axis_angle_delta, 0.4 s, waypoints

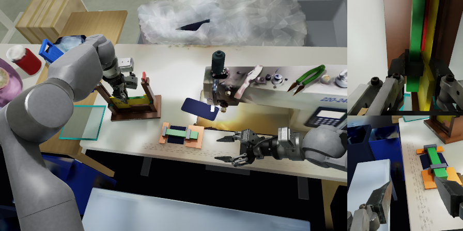R 398 -8 123, 10 88 -47, 99 -11 0, 58. L 625 372 65, 0 5 -100, -100 -9 0, 25. Camera 154 -2 870, 44 18 -88, 8 -98 -16

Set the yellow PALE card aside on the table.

right position: 0.0 0.0 0.0; rotation: 0.04 0.84 -0.53 0.1; gripper: 5.8
left position: 0.2 0.1 12.2; rotation: 0.48 -0.78 0.41 0.3; gripper: 0.0
